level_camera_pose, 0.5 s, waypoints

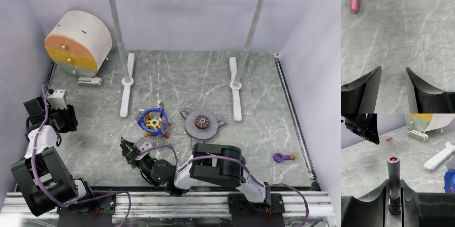R -137 843 362, -70 -13 70, 70 1 71, 16. L -366 878 470, 6 69 72, 100 -8 -1, 40. Camera 954, 3 86 51, 100 -4 0
R466711340430487570570501571016 L409720367506569572600492499040

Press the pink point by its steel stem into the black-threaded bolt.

R466711340430487570570501571000 L391728381512533594599498488041
